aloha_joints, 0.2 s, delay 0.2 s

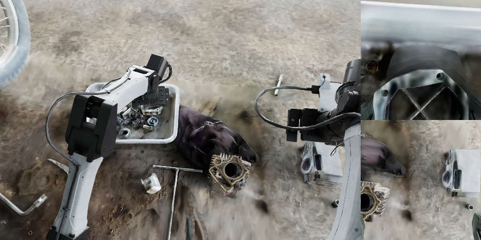R joints -13 78 98 -85 -6 -11, 272 -299 304, 44 0 -90, -1 -100 -1, 98. L joints -16 137 113 -45 -12 -23, 535 137 35, 39 10 -92, 18 -98 -3, 84. Camera -100 -39 830, 58 6 -81, 11 -99 0
[-0.275, 2.395, 1.975, -0.791, -0.202, -0.408, 0.86, -0.234, 1.355, 1.709, -1.480, -0.105, -0.196, 1.00]

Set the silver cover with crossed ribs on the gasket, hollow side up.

[-0.334, 2.228, 1.935, -0.825, -0.183, -0.364, 0.79, -0.234, 1.355, 1.709, -1.480, -0.105, -0.196, 1.00]
